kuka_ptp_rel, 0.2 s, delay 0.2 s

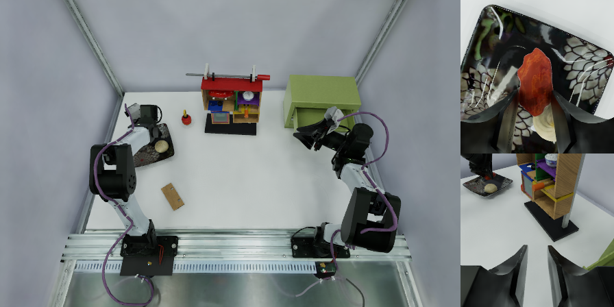R joints -15 77 38 39 -72 1, 345 -226 235, 54 84 0, 84 -54 -1, 26. L joints 0 105 67 -15 -28 -32, 438 372 68, 54 47 -70, 66 -75 1, 40. Camera -174 2 951, 51 1 -86, 1 -100 -1

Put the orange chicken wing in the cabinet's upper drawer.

R: GRIP(25.3)
L: PTP_REL {A1 0.02, A2 -0.09, A3 -0.10, A4 0.07, A5 0.08, A6 -0.03}
L: GRIP(34.7)
